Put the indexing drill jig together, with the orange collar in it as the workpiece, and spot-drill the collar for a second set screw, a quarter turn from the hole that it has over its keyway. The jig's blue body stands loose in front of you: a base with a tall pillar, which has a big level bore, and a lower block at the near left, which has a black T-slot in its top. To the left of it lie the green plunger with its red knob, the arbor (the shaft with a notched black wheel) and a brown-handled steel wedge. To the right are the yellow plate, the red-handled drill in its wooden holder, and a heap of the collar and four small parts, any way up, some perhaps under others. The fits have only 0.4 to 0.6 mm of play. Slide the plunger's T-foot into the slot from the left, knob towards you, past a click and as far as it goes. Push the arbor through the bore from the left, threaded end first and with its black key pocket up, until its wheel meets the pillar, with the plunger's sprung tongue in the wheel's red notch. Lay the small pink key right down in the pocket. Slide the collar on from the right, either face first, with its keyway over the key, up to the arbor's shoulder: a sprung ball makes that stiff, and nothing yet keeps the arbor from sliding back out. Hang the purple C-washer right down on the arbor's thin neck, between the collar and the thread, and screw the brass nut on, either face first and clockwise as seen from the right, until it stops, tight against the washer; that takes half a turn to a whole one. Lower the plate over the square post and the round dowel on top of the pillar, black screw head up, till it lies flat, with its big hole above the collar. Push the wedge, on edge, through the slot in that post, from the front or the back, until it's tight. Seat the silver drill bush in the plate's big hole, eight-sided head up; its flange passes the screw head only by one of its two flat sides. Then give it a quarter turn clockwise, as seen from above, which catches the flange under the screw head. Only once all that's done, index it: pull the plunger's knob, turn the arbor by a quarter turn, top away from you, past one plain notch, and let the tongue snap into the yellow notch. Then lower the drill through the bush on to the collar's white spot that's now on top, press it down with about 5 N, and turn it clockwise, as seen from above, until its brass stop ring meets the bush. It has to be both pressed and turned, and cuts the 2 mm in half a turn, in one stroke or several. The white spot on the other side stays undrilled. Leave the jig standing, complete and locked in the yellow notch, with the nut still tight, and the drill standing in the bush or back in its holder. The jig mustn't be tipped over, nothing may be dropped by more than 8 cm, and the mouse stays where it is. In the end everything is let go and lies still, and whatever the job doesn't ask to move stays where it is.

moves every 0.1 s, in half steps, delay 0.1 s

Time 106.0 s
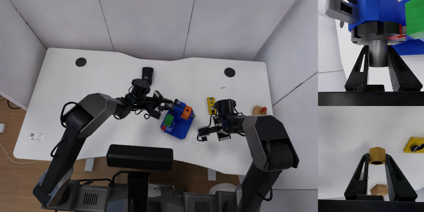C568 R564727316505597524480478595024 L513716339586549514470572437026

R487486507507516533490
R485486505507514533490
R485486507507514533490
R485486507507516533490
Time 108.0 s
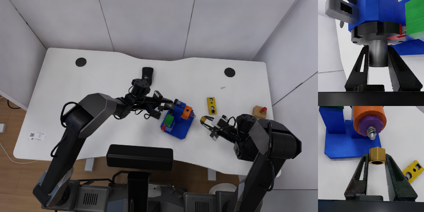C568 R546715322432544558556481580024 L513716339586549514470572437026

R484500503498502502490
R485498505
R485498505
R485500505
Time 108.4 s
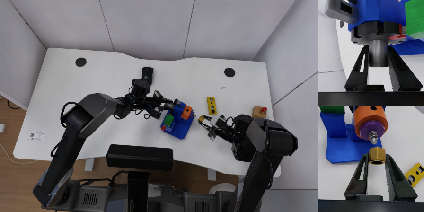C568 R544715323431543559558483580024 L513716339586549514470572437026

R487498505
R493498504
R497498503
R499498504
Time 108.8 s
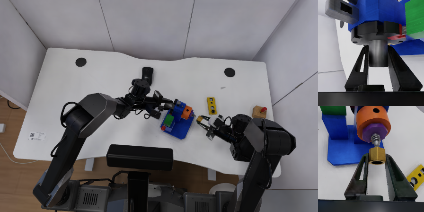C568 R542715323431543558557483580024 L513716339586549514470572437026

R499498504
R498498502
R498500502
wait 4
R495500503
R491502504
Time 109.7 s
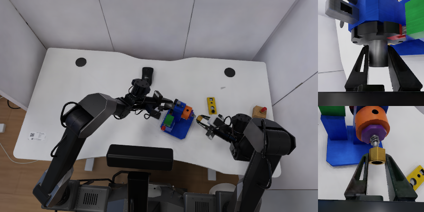C568 R542715323431543559558483580024 L513716339586549514470572437026

R487502505
R483500506
R482496504504498499490
R484492503
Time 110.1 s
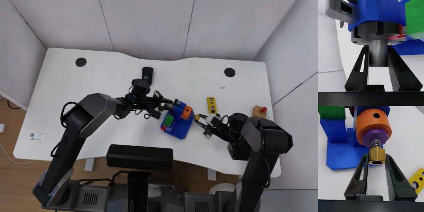C568 R539715324432543559558483580024 L513716339586549514470572437026

R490494502
R492496502
R497494505
R499492506
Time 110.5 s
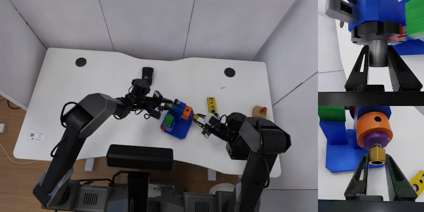C568 R538715325432543559558482580024 L513716339586549514470572437026

R502492508502496500490
R502492510502492498490
R502494510501488496490
R500494510501486496490
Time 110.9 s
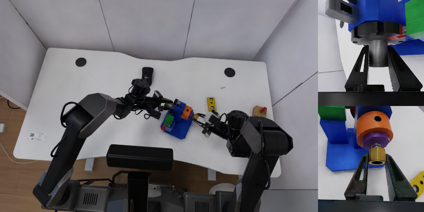C568 R538716325430545555554483582024 L513716339586549514470572437026

R497496507501486496490
R499498504499486496490
R497498503499488496490
R494498501499492496490
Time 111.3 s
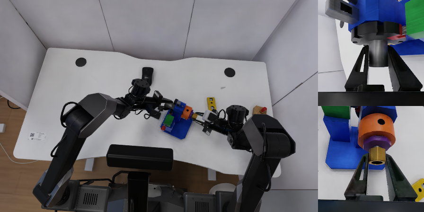C568 R537716326427548548545481588024 L513716339586549514470572437026

R496498501
hold
hold
hold
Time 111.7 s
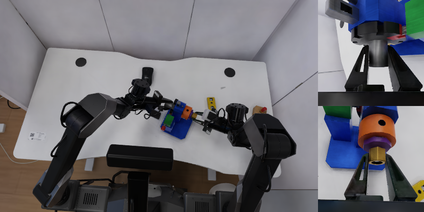C568 R537716326426549546543481589024 L513716339586549514470572437026

R496498501497498503490
R492500502493500506490
R495502503482500510490
R497502503472500514490
R497500503467500516490
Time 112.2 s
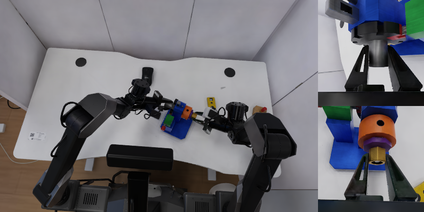C568 R536716326424550542544492590024 L513716339586549514470572437026

R497500503465498518490
R497500503463498518490
R497500503463498518490
R497500503465500518490
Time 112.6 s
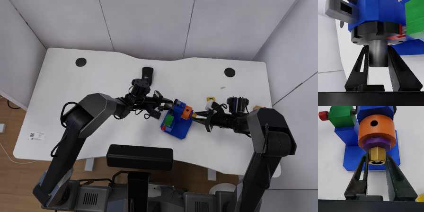C568 R536716326418550528543520588024 L513716339586549514470572437026

R497500503465500520490
R497500503469498517490
R497498503470498515490
R497498503484500510490
